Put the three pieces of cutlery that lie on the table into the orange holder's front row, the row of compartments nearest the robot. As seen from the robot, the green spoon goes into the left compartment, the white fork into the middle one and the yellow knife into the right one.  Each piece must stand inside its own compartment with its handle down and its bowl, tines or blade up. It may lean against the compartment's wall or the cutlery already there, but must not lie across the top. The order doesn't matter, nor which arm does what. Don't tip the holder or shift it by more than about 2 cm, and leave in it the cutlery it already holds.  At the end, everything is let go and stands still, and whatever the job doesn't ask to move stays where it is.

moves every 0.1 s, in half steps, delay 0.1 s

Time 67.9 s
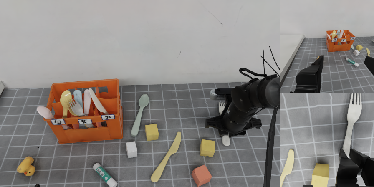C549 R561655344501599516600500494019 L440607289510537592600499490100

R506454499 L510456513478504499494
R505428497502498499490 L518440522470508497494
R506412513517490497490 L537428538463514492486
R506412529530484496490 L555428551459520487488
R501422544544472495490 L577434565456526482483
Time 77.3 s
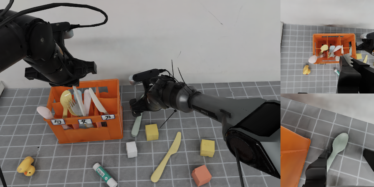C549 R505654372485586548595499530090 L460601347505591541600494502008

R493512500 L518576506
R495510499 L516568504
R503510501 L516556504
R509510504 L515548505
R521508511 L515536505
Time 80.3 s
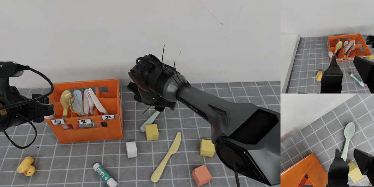C549 R508643364506594534586512451040 L442599332505568573600501493045

R503502498
R503502498
R502502499
R503504498
hold
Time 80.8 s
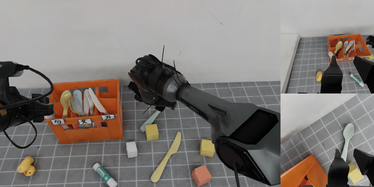C549 R508643365507594535586512450040 L442599332505568573600500494045

hold
hold
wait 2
R500504500498504501500
R502510499498508504500
R504526500497516507495
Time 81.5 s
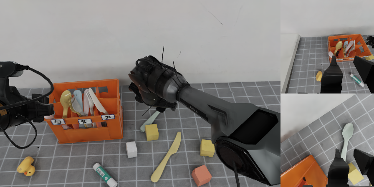C549 R509644364508594534585511449040 L442599332505568573600500494045

R507540496496524509495
R506550494494522509500
R507552496495518508500
R503544501497510507500
R502538503499506505500
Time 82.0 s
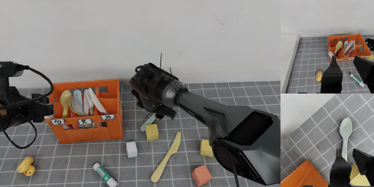C549 R510651363510595531579512439035 L442599332505568573600500494045

R501530506499504505500
R501524506
R503516505499504503465
R503512505499502503465
R501512506500502504481
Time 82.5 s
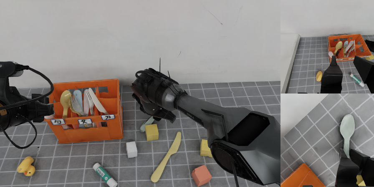C549 R510654363510595530578512438017 L442599332505568573600500494045

R500510504499502503487
R500510504499502503487
R502510503499502503487
R502496503 L500494512495500499500
R500482504 L502488522489498497500
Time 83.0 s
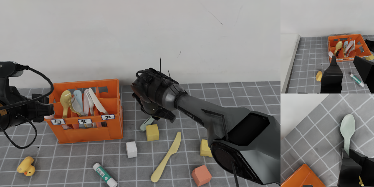C549 R510654363509595531577513438014 L442599332505568573600500494045

R497448507502498503490 L519476542478502490500
R493416507505494504490 L535472554465506484500
R483392510514480508490 L568460557461522475500
R473376514526466512490 L594452555459536467500
R468378505535450516490 L615440542467552461500
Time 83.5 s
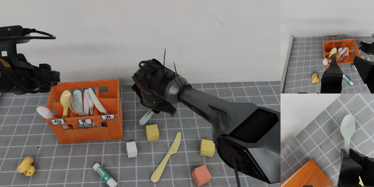C549 R509645364504594534579518442014 L448591344515578561599489490045

R462386500543440516490 L624432530475560459500
R465388484547434516490 L602442513485554467500
R468386470551432514490 L578454504492542475500
R469386472556436511490 L543476497493526485500
R469384479560438510490 L521492496496514493500
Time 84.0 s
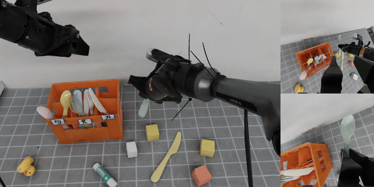C549 R504626361475581553591539483014 L467579350549577542586465463045

R459388509567442506490 L509500495496508498500
R451390535570444504490 L505502497496506498500
R441394545571446501490 L505502497496504498500
R435398544571444497490 L505502497
R431422521566440497490 L505502497
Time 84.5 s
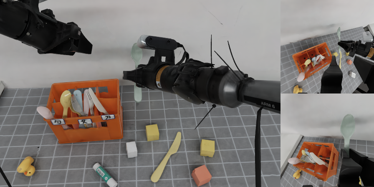C549 R495608365448553567585539535014 L469578350551577539584463461045

R428442497562436498490
R435466467555434502490
R442480447553432505490
R456486431551436511490
R467492422549440515490
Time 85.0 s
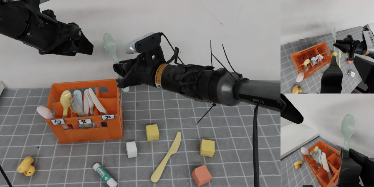C549 R483602363420528553559520578014 L469578350552576538584463460045

R479488435539456514490
R488482449532468514490
R494482471521482508490
R497484483514490503490
R498488492507496500490
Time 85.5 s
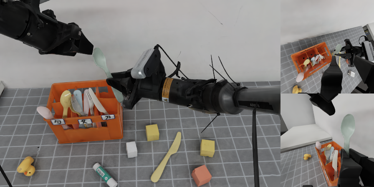C549 R480602353407511535536507593014 L469578350552576538584463460045

R497490495506498499490
R497490495506498499490
R497490495506498499490
R497490495
R498490497
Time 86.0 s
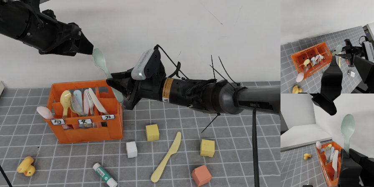C549 R480602353407511534535505594014 L469578350552576538584463460045

R498490497
R498492497
R499494498
hold
hold
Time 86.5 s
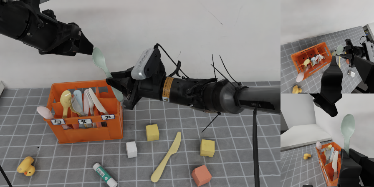C549 R480601353407511534535504594014 L469578350552576538584463460045

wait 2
L502506503
L506514506
L513530511499502503493
L520542518499502503493
L525552522499502503491
L531554523499502503494
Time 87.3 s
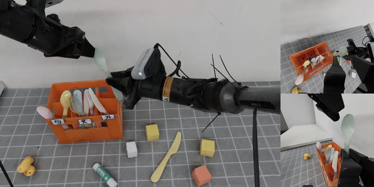C549 R480601353407511534535504594014 L470582352552577537584463460037

L531548521
L531542521
L525532515
L521524511
L513514506503500501467
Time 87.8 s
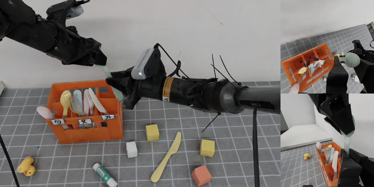C549 R480601353407511534535504594014 L475591356551578536584463460033

L508506502503500501467
L507504500503500501483
L501504502503500501492
L501504502503498501492
L499502503503498501492
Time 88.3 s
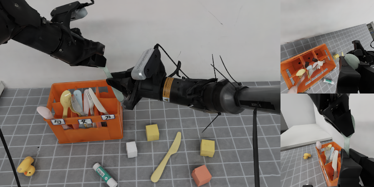C549 R480602353407511534535504594014 L477592356552578535584463459009

R498496501501500502529
R498494501501500502529
R498494501501500502521
R499496503
L502498496
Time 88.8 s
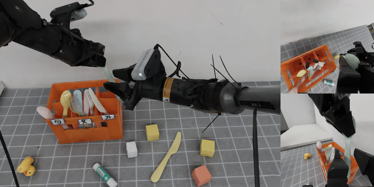C549 R480602352406511534534504594041 L476593357551577537584463460009

L502498496
L502500496
R504500500 L499498498
R509500499 L496498500
R517500494 L488496503
R526502489 L480496505
R534506494496502498500 L477486505499502503492
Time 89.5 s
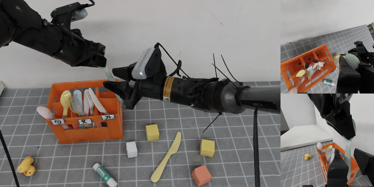C549 R480600352406510533534504594042 L476593356551577537584464460009

R539510499496506498500 L477478505502500503492
R540520523488518491500 L474460495503494510492
R540532543480530486500 L467444485503488517492
R546548568466546483500 L431440474502470522492
R553562583455558480500 L399444468501456528492
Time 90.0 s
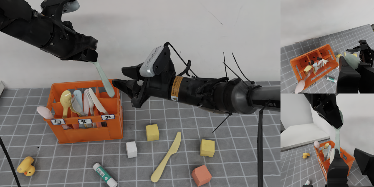C549 R486601354410515541543507590042 L471587356544580540588470462009

R560570576446564481500 L373464465498448527492
R563568565445564482500 L358482463494442525492
R565566545443564483500 L380494468493452519492
R567566529444562485500 L406496476494462513492
R571564508442562486500 L446496484497478507492
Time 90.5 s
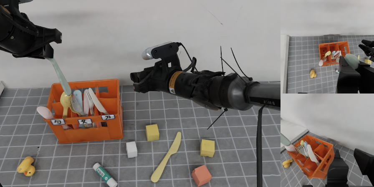C549 R498613368438544565578526557042 L449580349515586549599487492009

R572564491441562487500 L473498491498488504492
R568564470439560488500 L487500494498494501492
R566564455437558489500 L490500495
R560570438436556487500 L491500496
R555576425435554486500 L492500495
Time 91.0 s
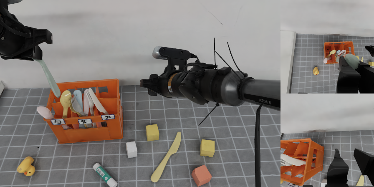C549 R511625364470574560594532508042 L445579348510586549599489498009

R548584410433550482500 L493500497
R545594400431548479500 L495500499
R541590391430544477500
R539580383432542476500
R530558400445532479500
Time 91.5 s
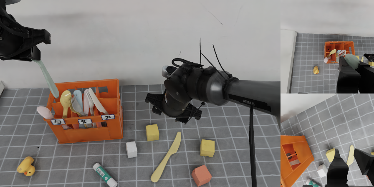C549 R519638347494596528592516465042 L444579348510587549599489499009

R524540420458524481500
R518524452474512488500
R514516473485506490500
R513514483490504492500
R512514488493502493500
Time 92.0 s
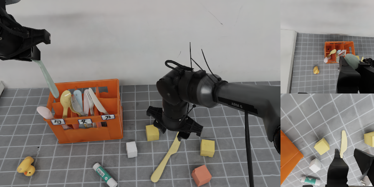C549 R520642337502600509588503452042 L444579348510587549599489499009

R512514488493502493500
R512514488494502494500
R510512489494500494500
R507508493
R506504494
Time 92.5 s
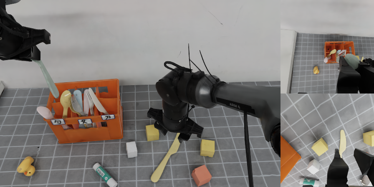C549 R521644336504600507587500451042 L444579348510587549599489499009

hold
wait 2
R503508501 L500510500
R504514502 L499518503497502502492
R508528505 L500544504
R511540507 L500564507496504505492
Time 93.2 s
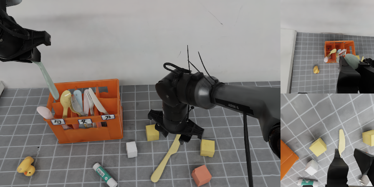C549 R522645335506600505587498451042 L444581347510587548599489500009

R510546508 L502588508498504504492
R509544511 L507598507
R509538511 L510598505
R506534510 L512596504
R506526510 L512590504
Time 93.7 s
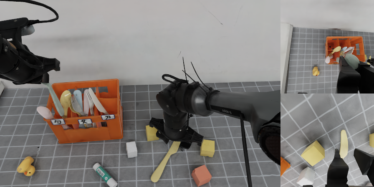C549 R523653334506600504588497452042 L443597346509588546600490500009

R505520509 L516588504
R505512509504502502460 L515578502
R505512509504502502460 L515570502
R509512506500502500474 L513558502
R509512504500502500481 L513550502
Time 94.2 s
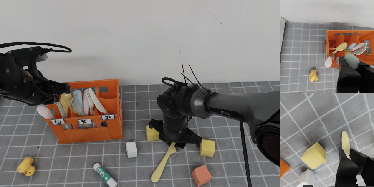C549 R522655335505600506588498452020 L445613346509588546600491500009

R509496504500502500481 L511538503
R509480504500502500481 L511530503
R505446504503500501490 L508520502500502500514
R500414504505498504490 L508514502500502500513
R484386512517486516490 L508512502500502500509
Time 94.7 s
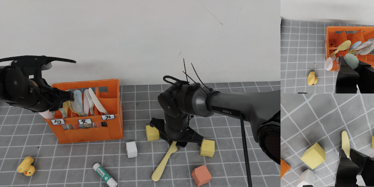C549 R523652335505600506587499451020 L445618346508588547600491499016

R471374518528474527490 L508512502
R461372521541464536490 L508500498
R455370525552458543490 L507490493
R451366527560456541490 L504464484500502500506
R451360527565456538490 L501440474500502500506
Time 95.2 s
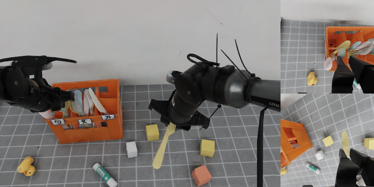C549 R518629338483595526593524473020 L445617345509588547600491499022

R435366532568454531490 L492424460512502504521
R420372537569452526490 L483418449524502509519
R402376539571450517490 L480432433538502512509
R393376535574450514490 L482446424548506513500
R390368527577452511490 L490464441543508509500
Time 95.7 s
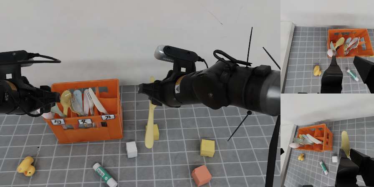C549 R505608345455572553589542518020 L442603335505581559600496498045

R391358524581454509490 L498472459535508504500
R393362521582460508490 L505482481522506501500
R394370515583462506490 L506488494512504500500
R397392519582468499490 L504492500507502500500
R397412523581474495490 L505494501
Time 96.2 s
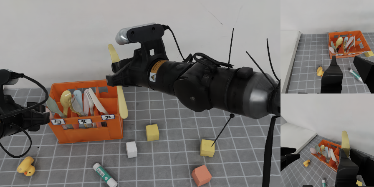C549 R485587350434539565575522563020 L441599327504570572600500494045

R419434521565484495490 L505496501
R440450518550492498490 L505496501
R466458509530496503490 L504496502
R483460503518498506490
R490462499510500508490
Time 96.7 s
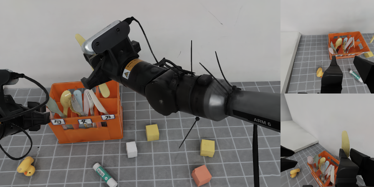C549 R472582354429521567567495574020 L441599327505568573600500494045

R492464498509500506490
R493464500507500507490
R493466497507500507490
R495472499504500507490
R496480498
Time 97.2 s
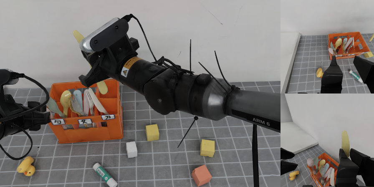C549 R471580354428518567567494574020 L441599328505568573600500493045

R499486498
R502492499
R502494499
R502494499
R502496499
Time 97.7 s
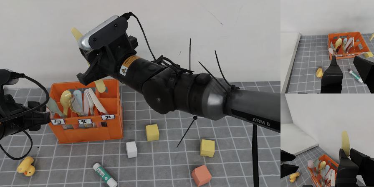C549 R470578354428516567568494574020 L441599328505568573600500493045

hold
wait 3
R501510502
R499520503
R499544503
R499570503501500497490
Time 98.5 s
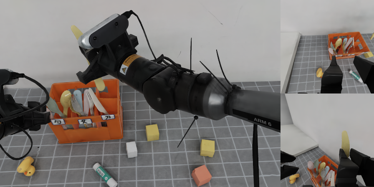C549 R470577354428515568568494573020 L441599328505568573600500493045

R500596500
R503610498
R506608494
R507602493
R508596490
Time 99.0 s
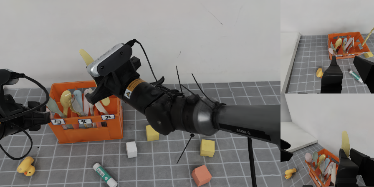C549 R472594354428515568568493573020 L441599328505568573600500493045

R510594489
R509588488
R509580488
R506568491
R505558492
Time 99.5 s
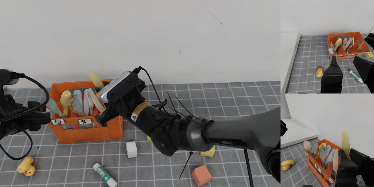C549 R474609352429514569568493573020 L441599328505568573600500493045

R501546495
R501538495
R501530495496498498514
R501524495496498498513
R500522496496498498510
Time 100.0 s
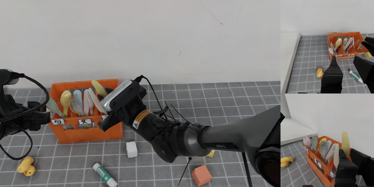C549 R474613352429514569568493573027 L441599328505568573600500493045

R500522496
R500522496
R501518497
R507506493
R513494487
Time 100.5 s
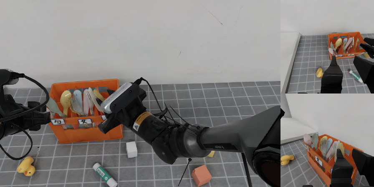C549 R474616351428516568568493573032 L441599328505568573600500493045

R528474473
R539450464
R548432456496502500513
R555428452490504495513
R561434446479504489506
